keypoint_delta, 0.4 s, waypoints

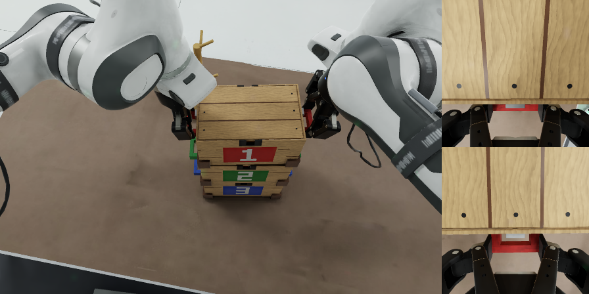R 183 572 349, -23 97 1, 1 0 100, 57. L -72 575 348, 11 99 0, 0 0 -100, 58. Camera 880, -1 89 45, 100 1 0

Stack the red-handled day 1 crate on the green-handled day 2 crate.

R500514500502499539501499459 L502511500500500542500500460
